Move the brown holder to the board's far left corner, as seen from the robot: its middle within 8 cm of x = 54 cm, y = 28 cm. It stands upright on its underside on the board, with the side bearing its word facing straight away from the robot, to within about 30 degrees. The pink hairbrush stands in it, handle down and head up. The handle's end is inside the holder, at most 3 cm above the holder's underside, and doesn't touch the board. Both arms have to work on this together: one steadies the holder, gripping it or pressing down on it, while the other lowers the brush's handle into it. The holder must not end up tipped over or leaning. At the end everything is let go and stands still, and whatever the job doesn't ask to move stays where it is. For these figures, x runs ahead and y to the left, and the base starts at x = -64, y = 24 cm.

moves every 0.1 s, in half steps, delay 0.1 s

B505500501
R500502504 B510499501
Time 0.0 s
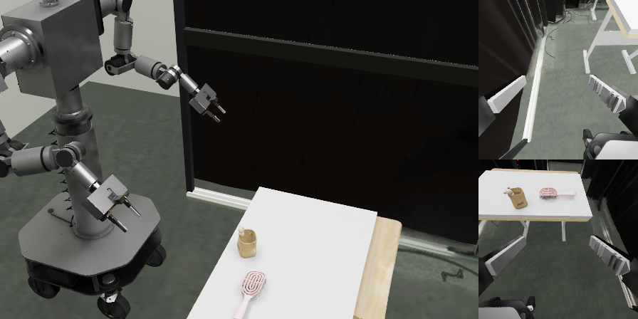C534 R411792585569566471464496407078e299758622 L479814798569569480469504405078e368761838 E500541

R500502504 B515498500
B518497500
B520497500
B520496500
B520497500
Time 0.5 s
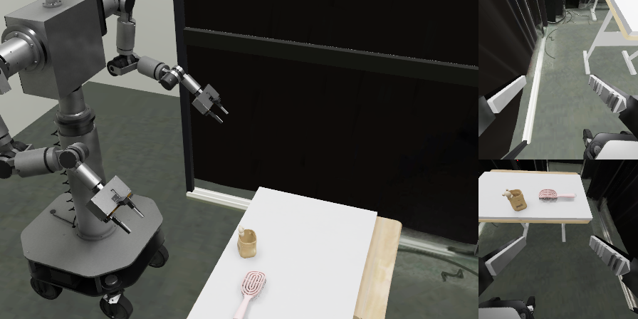C534 R415792583569566471464496407078e303758620 L483814796569569480469504405078e372761836 E500541

B520496500
B520496500
B520496500
B520496500
B520497500
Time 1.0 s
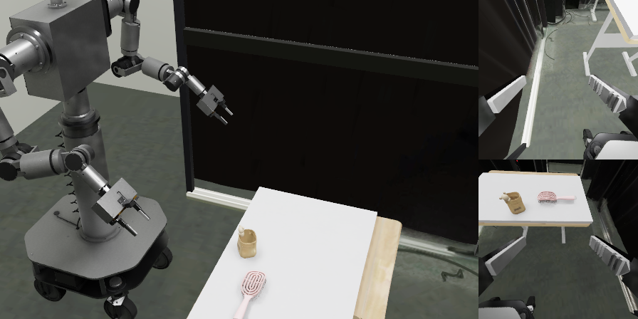C534 R420792580569566471464496407078e308758617 L488814793569569480469504405078e377761834 E500541

B520497500
B520497500
B520496500
B520496500
B520496500
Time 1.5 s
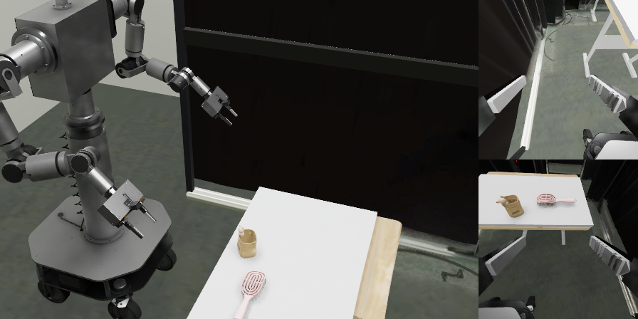C534 R426792577569566471464496407078e314758614 L494814790569569480469504405078e383761831 E500541

B520496500
B520497500
B519497500
B519497500
B519496500
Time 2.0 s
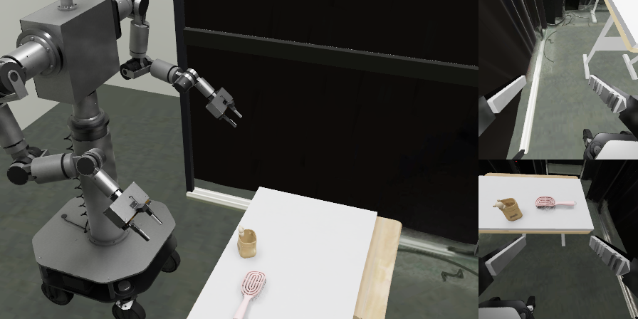C534 R431792575569566471464496407078e319758611 L499814787569569480469504405078e388761828 E500541

B520496500
B520496500
B520496500
B520496500
B520496500
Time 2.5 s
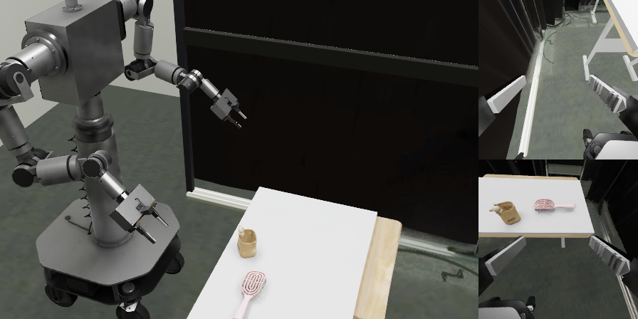C534 R437792571569566471464496407078e325758608 L504814784569569480469504405078e393761825 E500541

B520497500
B520497500
B520497500
B520496500
B520496500
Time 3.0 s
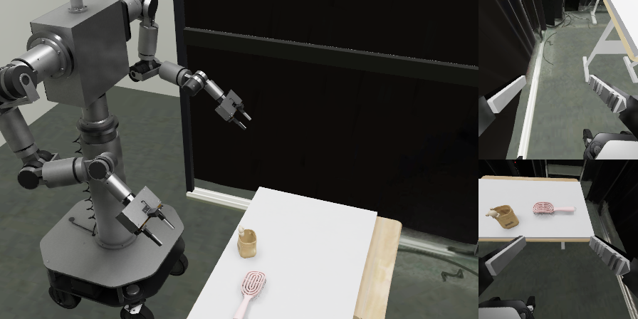C534 R442792568569566471464496407078e330758605 L510814781569569480469504405078e399761822 E500541

B520496500
B520496500
B520496500
B520496500
B520497500
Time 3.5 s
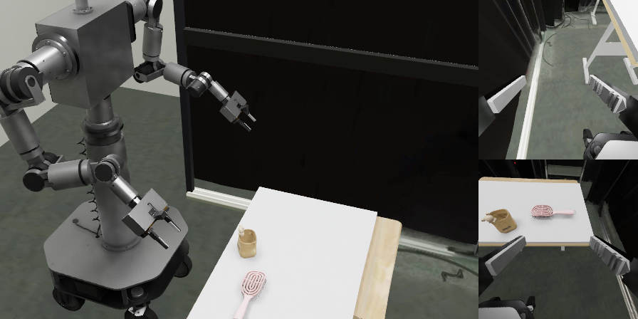C534 R447792565569566471464496407078e335758602 L515814778569569480469504405078e404761819 E500541

B520497500
B520497500
B520496500
B520496500
B520496500
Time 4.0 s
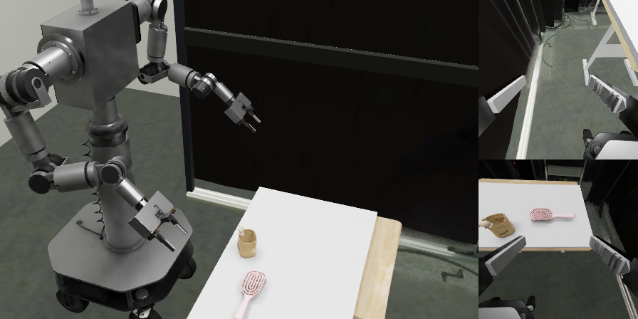C534 R453792563569566471464496407078e341758599 L521814775569569480469504405078e410761816 E500541

B519496500
B519496500
B519497500
B520497500
B520497500
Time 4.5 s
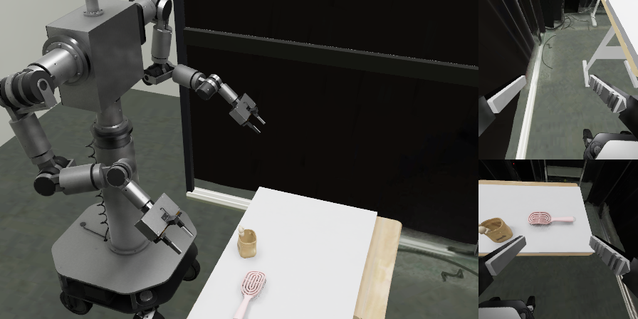C534 R458792560569566471464496407078e346758596 L526814772569569480469504405078e415761813 E500541

B520496500
B520496500
B520496500
B520496500
B520496500
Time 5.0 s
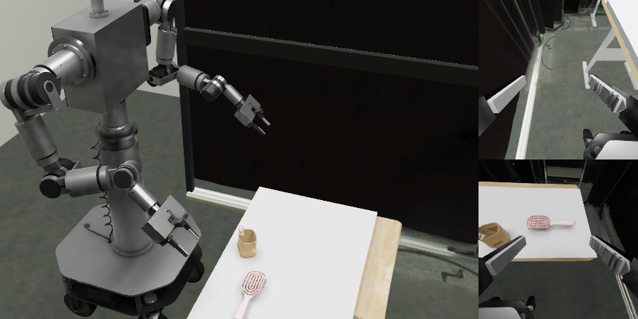C534 R463792557569566471464496407078e351758594 L531814770569569480469504405078e420761810 E500541

B520496500
B520497500
B520497500
B520497500
B520496500
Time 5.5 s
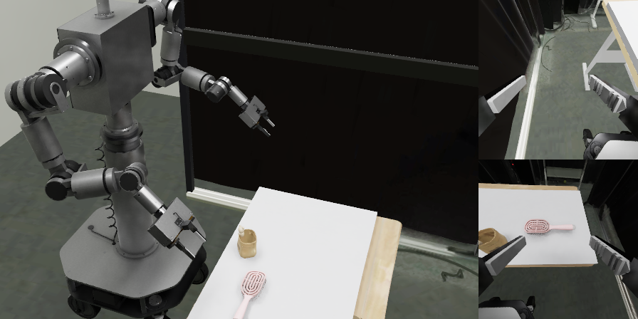C534 R469792554569566471464496407078e357758590 L536814767569569480469504405078e425761807 E500541

B520496500
B520496500
B520496500
B520497500
B520497500
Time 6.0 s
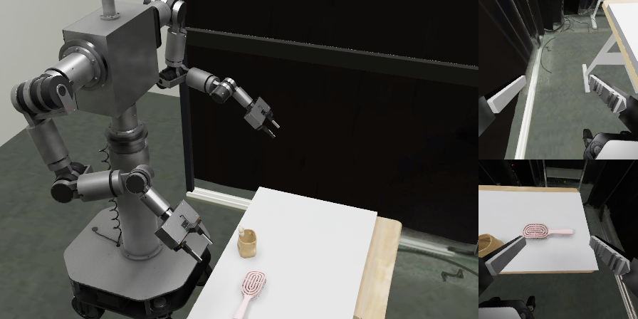C534 R474792551569566471464496407078e362758588 L542814764569569480469504405078e431761804 E500541

B520497500
B520496500
B520496500
B519496500
B519496500
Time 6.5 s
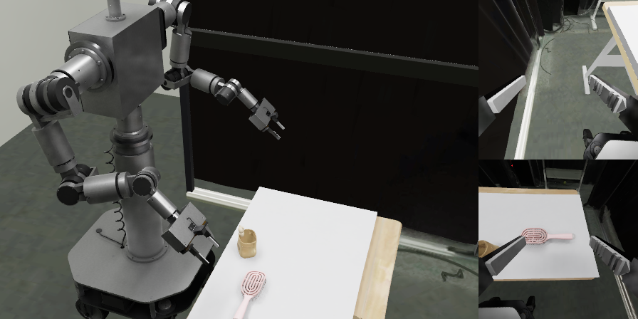C534 R479792548569566471464496407078e367758585 L547814761569569480469504405078e436761802 E500541

B519496500
B520496500
B520497500
B520497500
B520497500
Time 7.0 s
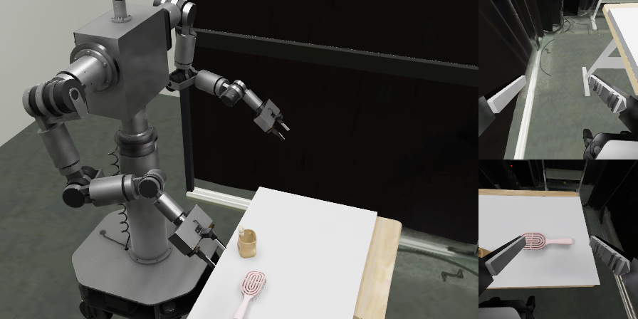C534 R484792545569566471464496407078e372758582 L552814758569569480469504405078e441761799 E500541

B520496500
B520496500
B520496500
B520496500
B520496500
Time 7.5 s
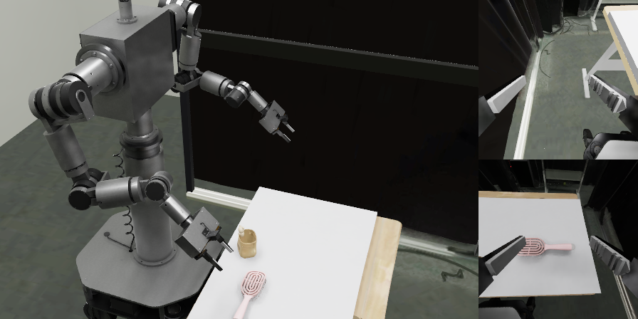C534 R490792542569566471464496407078e378758579 L558814755569569480469504405078e447761795 E500541

B520496500
B520497500
B520497500
B520497500
B520496500
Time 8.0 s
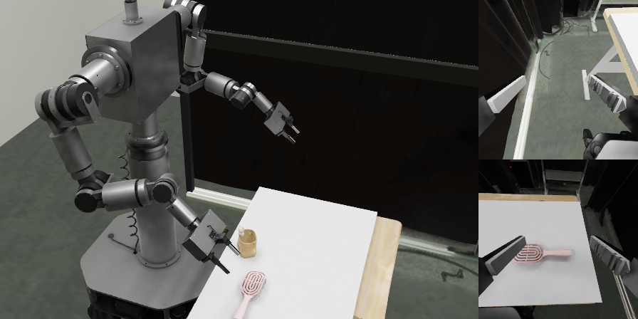C534 R495792539569566471464496407078e383758576 L563814752569569480469504405078e452761792 E500541

B520496500
B520496500
B520496500
B520496500
B520497500
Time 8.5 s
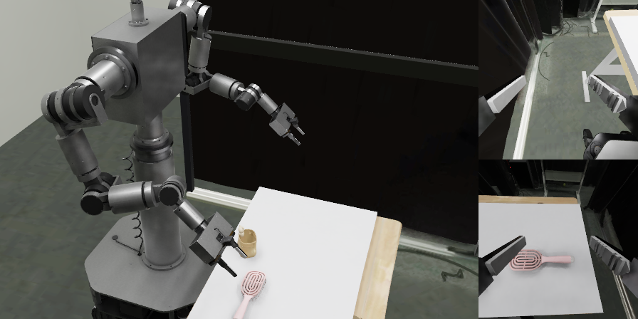C534 R500792536569566471464496407078e388758573 L568814749569569480469504405078e457761790 E500541

B520497500
B520497500
B519496500
B519496500
B519496500
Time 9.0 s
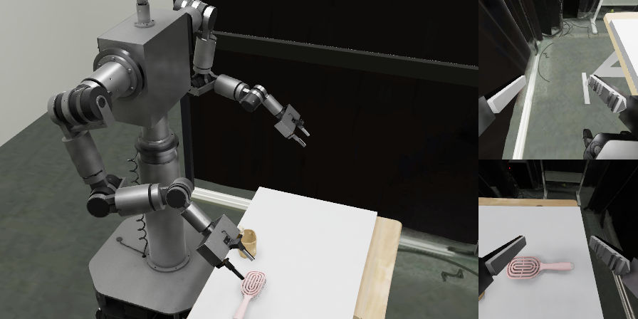C534 R506792533569566471464496407078e394758570 L574814746569569480469504405078e463761787 E500541

B520496500
B520496500
B520497500
B520497500
B520497500
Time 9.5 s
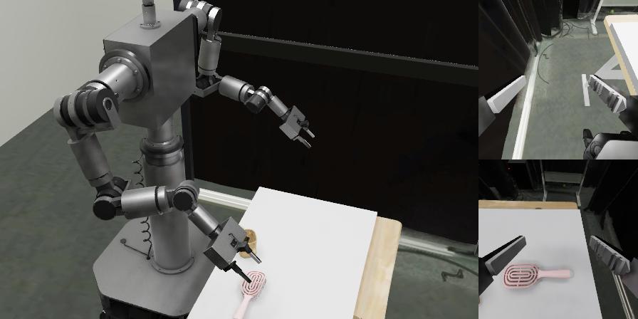C534 R511792530569566471464496407078e399758567 L579814743569569480469504405078e468761784 E500541

B520496500
B520496500
B520496500
B520496500
B520496500
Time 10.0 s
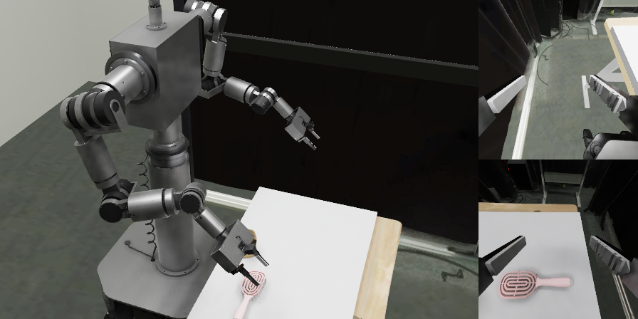C534 R517792527569566471464496407078e404758564 L584814740569569480469504405078e473761781 E500541

B520496500
B520497500
B520497500
B520497500
B520496500
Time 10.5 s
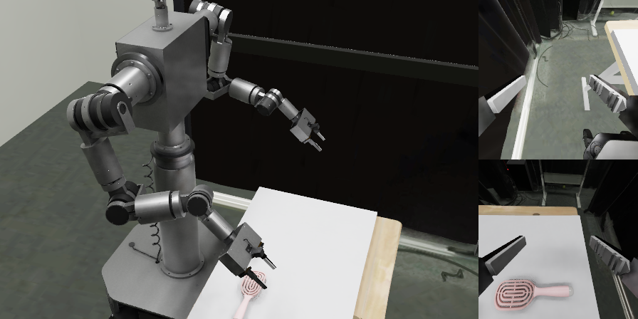C534 R522792525569566471464496407078e410758561 L590814737569569480469504405078e479761778 E500541

B520496500
B520496500
B520496500
B520496500
B520496500
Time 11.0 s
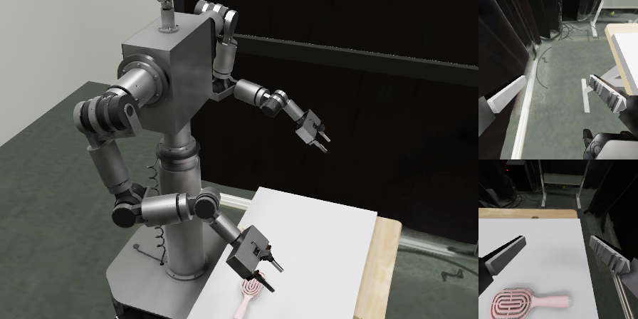C534 R527792522569566471464496407078e415758558 L595814734569569480469504405078e484761775 E500541

B515497500
B510498500
B505499500
hold
hold
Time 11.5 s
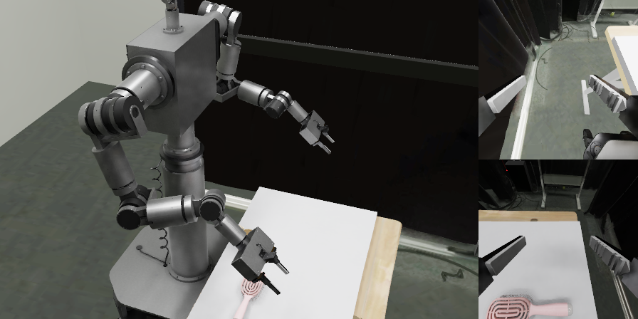C534 R530792520569566471464496407078e418758557 L598814733569569480469504405078e487761773 E500545

hold
E500596
E500596
E500552
E500511
hold
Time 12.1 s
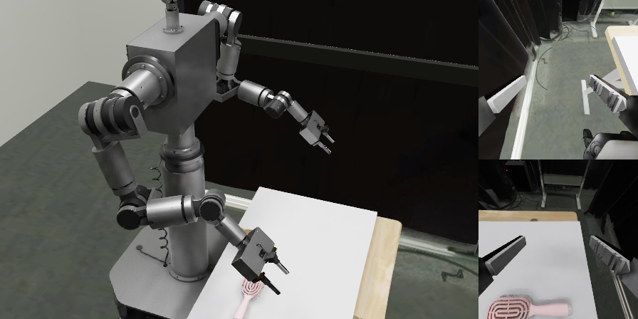C534 R530792520569566471464496407078e418758556 L598814733569569480469504405078e487761773 E500560

hold
B506499500
B511498500
B516497500
B519497500
B520496500
B520496500
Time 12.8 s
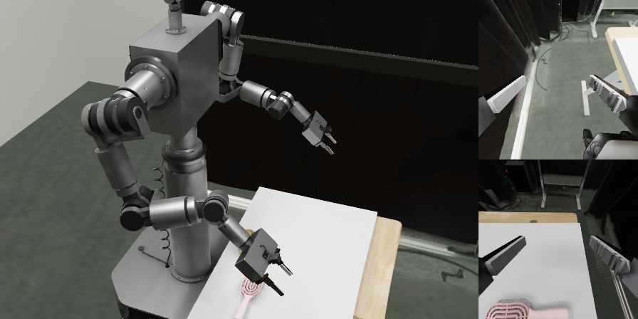C534 R534792518569566471464496407078e421758555 L601814731569569480469504405078e490761772 E500560

B520496500
B520497500
B520497500
B520497500
B520497500
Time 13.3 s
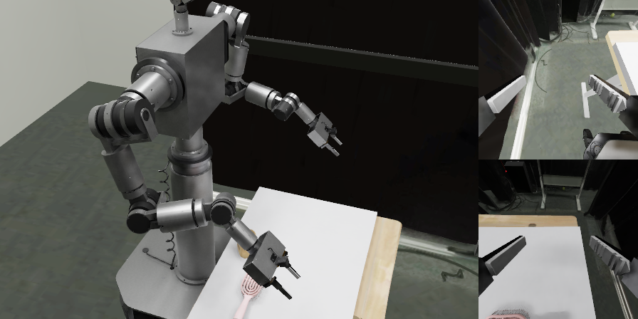C534 R539792515569566471464496407078e427758552 L607814728569569480469504405078e496761769 E500560

B520496500
B520496500
B520496500
B520497500
B519497500
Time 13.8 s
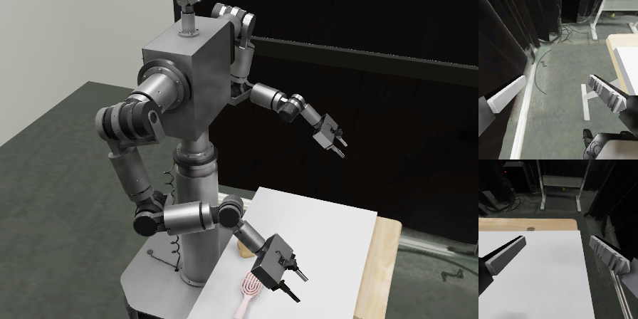C534 R544792512569566471464496407078e432758549 L612814725569569480469504405078e501761766 E500560

B519497500
B519497500
B520496500
B520496500
B520496500
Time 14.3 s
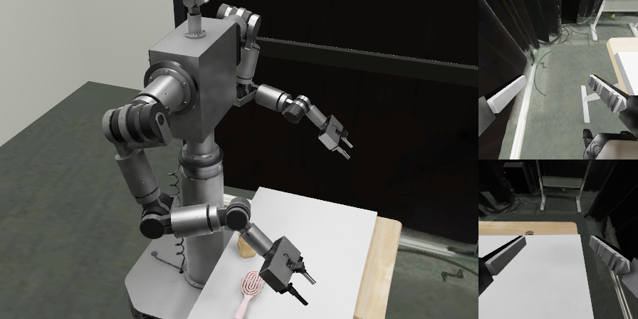C534 R550792510569566471464496407078e437758547 L617814722569569480469504405078e506761763 E500560

B515497500
B510498500
B505499500
hold
hold
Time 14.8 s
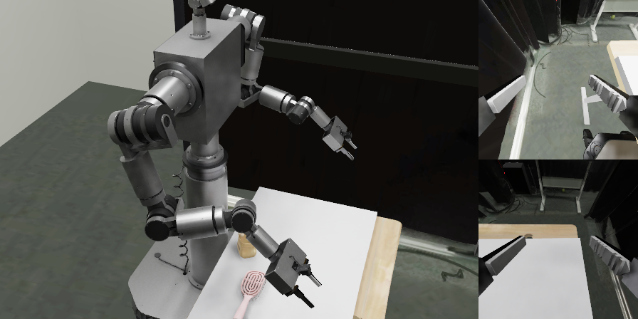C534 R552792508569566471464496407078e440758545 L620814721569569480469504405078e509761761 E500560

hold
R493504515505504502500
R484508532508508505500
R472514562516514509500e494502519
R460520587523520511500e495504532
R453524598525524514500
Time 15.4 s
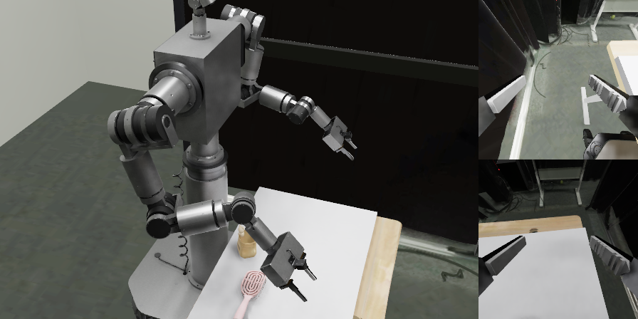C534 R547795520562574472454505411078e441759551 L620814721569569480469504405078e509761761 E500560

R453524603525526514500
R453522605523526515500
R453524605523528515500e504496552
R453524605523528515500e504494539
R454522600519526516500
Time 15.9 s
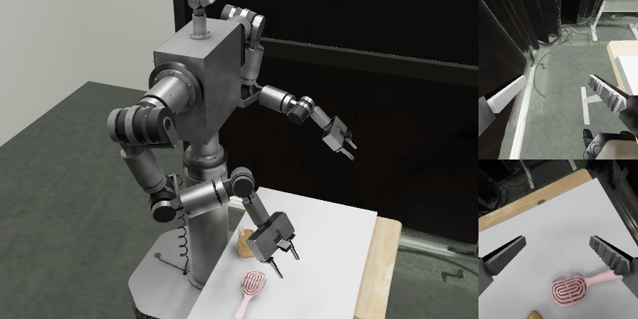C534 R534802547544587476431515429077e442759568 L620814721569569480469504405078e509761761 E500560

R453522605519530516500
R453522605516530515500
R452522601514530516500e507490531
R451522603515530518500e516494503
R454522594513526517500
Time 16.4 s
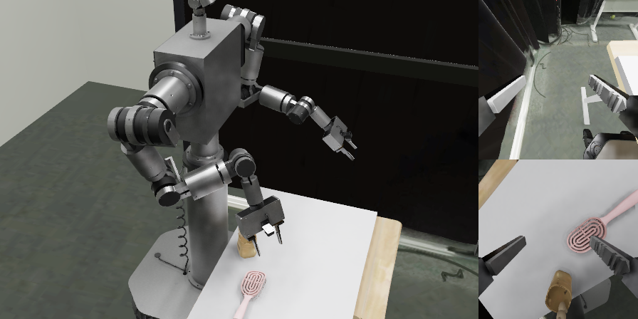C534 R521808575523596481411512455077e443756581 L620814721569569480469504405078e509761761 E500560

R457520592509524514500
R460520589507522512500e522494496
R462520582507518512500e525494493
R464520575504516511500
R464520575504518511500
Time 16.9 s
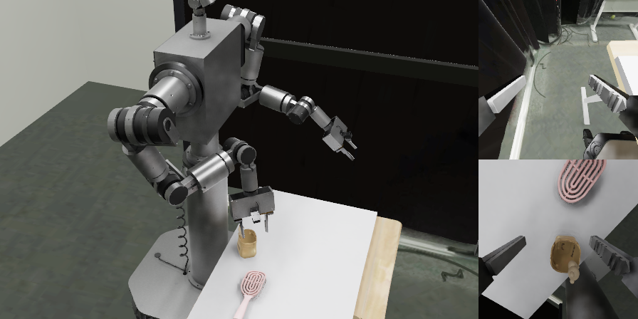C534 R510814598508599485403504476077e449754581 L620814721569569480469504405078e509761761 E500560

R475512554503512508500
R485508533501506504500
R493504515
R498500505e510500492
Re508500493
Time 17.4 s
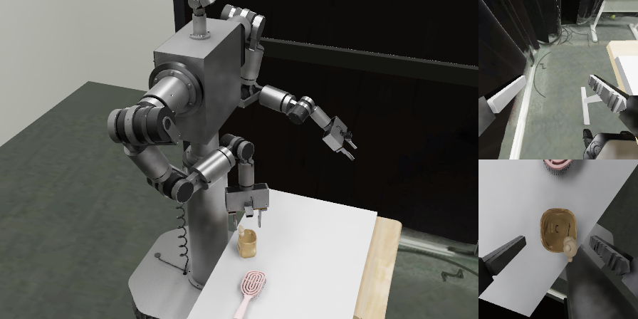C534 R506816607503599486402500483077e452753581 L620814721569569480469504405078e509761761 E500560

hold
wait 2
R499504498
R500510496
R500522494e513502472
R499532492e517504464
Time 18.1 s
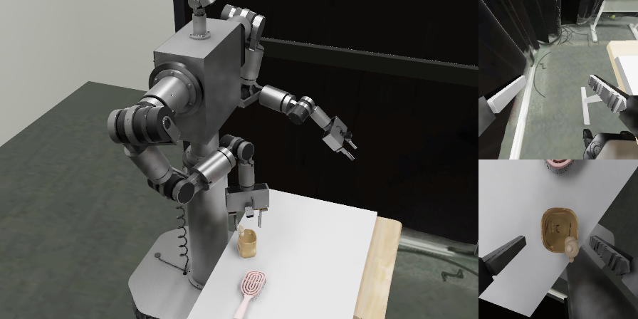C534 R506818607503599487401501483077e453753579 L620814721569569480469504405078e509761761 E500560

R500538487
R500542489501498502500
R499542492
R500540494
R500530496e518498479
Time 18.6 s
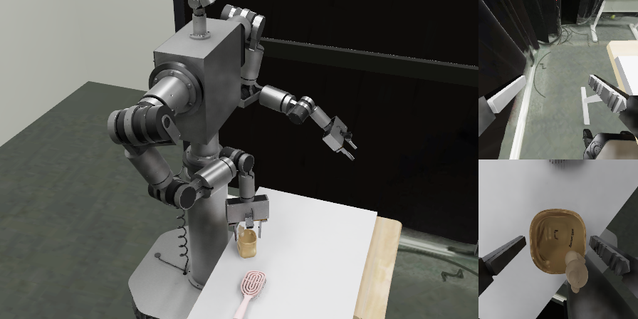C534 R506829604502599487402500482077e455754574 L620814721569569480469504405078e509761761 E500560

R501518497e521496475
R501508497500500500467
R500502500500500500467
R500500500500500500484
R500500500500500500484
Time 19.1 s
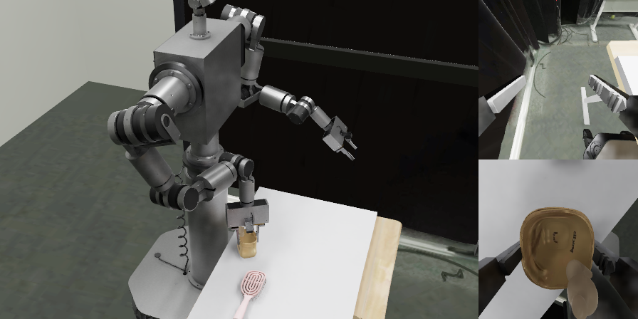C534 R506831604502599487402500482061e457754571 L620814720569569480469504405078e509761761 E500560

R500500500500500500484
R500494500
R499488498
R499478498
R500472500e516496486
R501478502e522494483
R501484497
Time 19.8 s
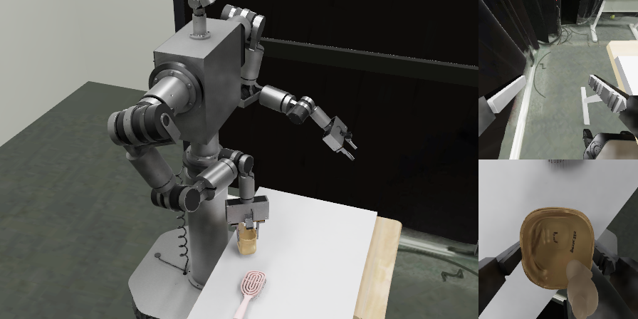C534 R506827604502599487402500482061e458754569 L620814720569569480469504405078e509761761 E500560

R501490497
R500498500
hold
hold
R503498503501514497490
R507498506501526497490
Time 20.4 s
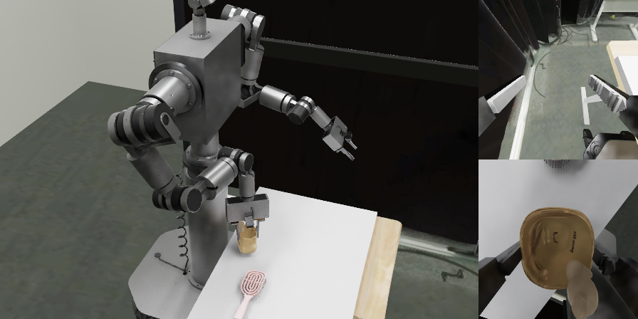C534 R506825604502599487401500484061e459753569 L620814720569569480469504405078e509761761 E500560

R512500510505546496490
R516500515508566493490
R519500516507574491490e505496513
R519498516508574493490e509494512
R521498516509574495490
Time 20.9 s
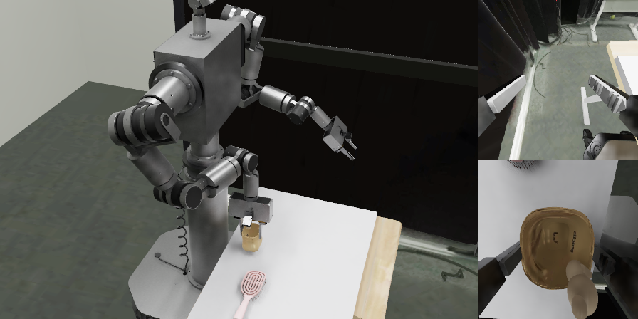C534 R510826607502600492411505545061e459753573 L620814720569569480469504405078e509761761 E500560

R520498518509576495490
R520498518507576495490
R519500516507576495490e512492510
R520498518508574497490e523492494
R520498514508574499490
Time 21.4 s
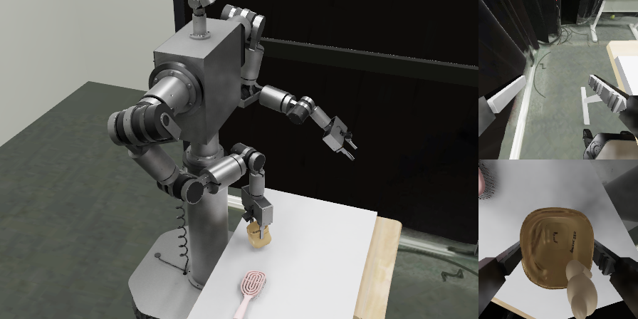C534 R515826611502600497466503594061e461751577 L620814720569569480469504405078e509761761 E500560

R521498516508576499490
R521500518508576499490
R521500516506574500490
R521498516507574502490
R521498516508574504490
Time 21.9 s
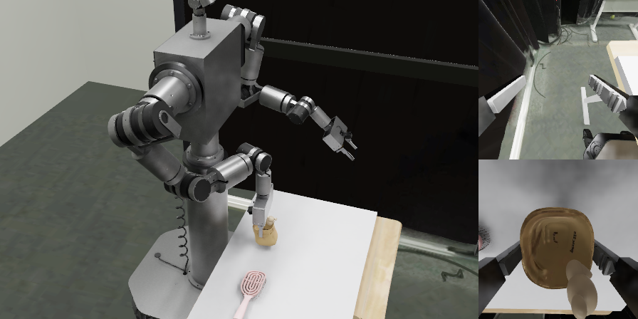C534 R521826615502600503539496592062e467748576 L620814720569569480469504405078e509761761 E500560

R521498516508574504490
R521498516508574504490
R520498514507574506490
R521498516507574506490
R521498516507576506490
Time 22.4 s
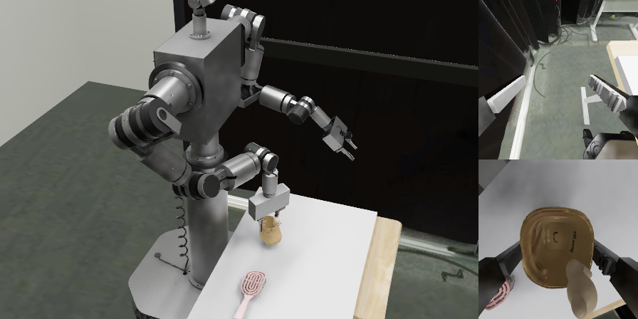C534 R526825620501600509591495542062e474744574 L620814720569569480469504405078e509761761 E500560

R518500515507572508490
R518502515507568508490
R514512510504548505490
R509522507503528503490
R505522502503512501490
